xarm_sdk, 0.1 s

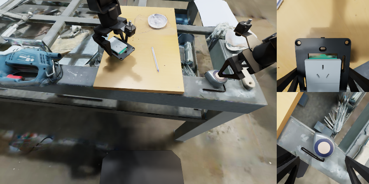R 489 -286 70, 29 16 -94, 47 -88 -1, 86. L 609 107 60, -10 -14 -99, -78 63 -1, 82. Base. Camera 218 26 389, 50 0 -87, 0 -100 0
right.set_servo_cartesian([489.3, -285.7, 70.5, -179.5, -19.6, 27.7])
right.set_gripper_position(732)
left.set_servo_cartesian([608.8, 107.0, 60.3, -179.4, -9.8, -129.2])
left.set_gripper_position(698)
base.move(0.0, 0.0, 0.0)

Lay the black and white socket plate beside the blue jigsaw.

right.set_servo_cartesian([489.4, -286.0, 70.2, -179.5, -19.5, 27.6])
right.set_gripper_position(727)
left.set_servo_cartesian([605.1, 113.2, 58.1, -179.3, -10.4, -119.6])
left.set_gripper_position(608)
